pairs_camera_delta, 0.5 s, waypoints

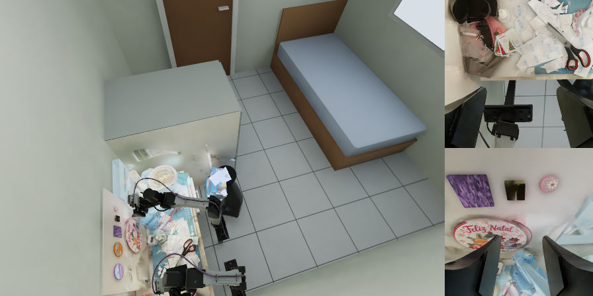R -505 358 1220, -94 33 9, -24 -81 53, 51. L -204 673 1071, -46 58 67, -26 -81 52, 87. Camera 1583, 0 -52 -85

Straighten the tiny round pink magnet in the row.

R: position x=-55 y=-26 z=+16 rotation rx=+0.2 ry=-3.3 rz=-0.3 grip=-1 | L: position x=+0 y=+0 z=+0
